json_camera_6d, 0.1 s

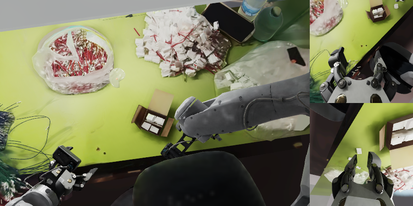R 106 76 1235, 0 16 99, -77 -63 10, 30. L -210 166 1165, 46 -51 73, 80 59 -9, 82. Camera 1277, 0 -16 -99
{"right": {"position": [0.106, 0.076, 1.235], "rotation": [-0.635, 0.762, -0.124, -0.772, -0.628, 0.099], "gripper": 0.030}, "left": {"position": [-0.210, 0.166, 1.165], "rotation": [0.387, -0.627, -0.676, 0.801, 0.592, -0.091], "gripper": 0.082}}

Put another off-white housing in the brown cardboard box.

{"right": {"position": [0.119, 0.078, 1.241], "rotation": [-0.574, 0.808, -0.131, -0.819, -0.567, 0.089], "gripper": 0.029}, "left": {"position": [-0.210, 0.166, 1.165], "rotation": [0.387, -0.626, -0.677, 0.801, 0.592, -0.090], "gripper": 0.082}}
